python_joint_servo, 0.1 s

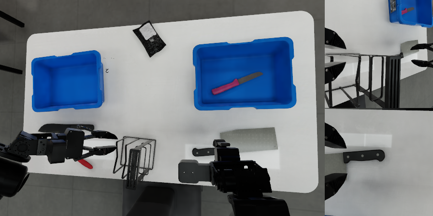R joints -21 -64 52 -125 24 48 72, 328 -277 95, 1 5 -100, 100 7 1, 47. L joints -21 46 -40 -113 4 29 -64, 357 66 149, -7 -70 -71, -100 9 0, 24. Camera 450 -200 702, 4 18 -98, 1 -98 -18
right.servo_j([-0.372, -1.115, 0.904, -2.177, 0.421, 0.835, 1.261])
right.gripper.move(0.047)
left.servo_j([-0.366, 0.805, -0.693, -1.978, 0.078, 0.505, -1.111])
left.gripper.move(0.024)

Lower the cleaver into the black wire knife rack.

right.servo_j([-0.378, -1.088, 0.942, -2.136, 0.460, 0.817, 1.258])
right.gripper.move(0.046)
left.servo_j([-0.369, 0.805, -0.695, -1.976, 0.076, 0.506, -1.112])
